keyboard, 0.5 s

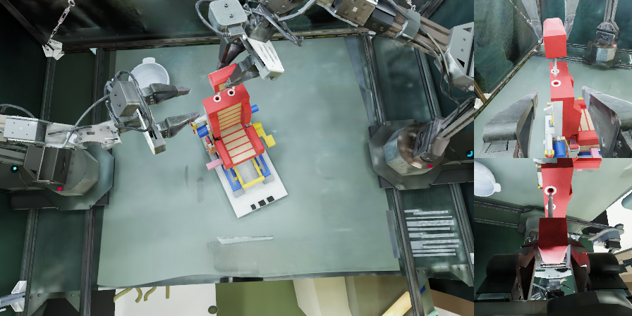R -28 529 305, -62 72 -32, 43 -4 -90, 28. L -101 570 270, 88 19 43, 43 1 -90, 51. Camera 861, -1 97 26, 100 1 0

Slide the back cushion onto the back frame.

R> a1 s1 x28 L> r1
